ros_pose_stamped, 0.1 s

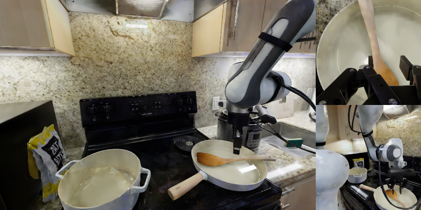R 395 -132 99, -3 -7 -100, -58 82 -5, 46. Camera 99 379 424, 87 -43 -25, -45 -89 -2
pose: {position: {x: 0.3952, y: -0.1322, z: 0.0989}, orientation: {x: 0.302, y: -0.952, z: 0.031, w: 0.023}}
gripper: {position: 0.0457}

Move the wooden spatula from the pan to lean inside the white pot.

pose: {position: {x: 0.3888, y: -0.1546, z: 0.0811}, orientation: {x: 0.395, y: -0.919, z: 0.003, w: 0.006}}
gripper: {position: 0.0456}
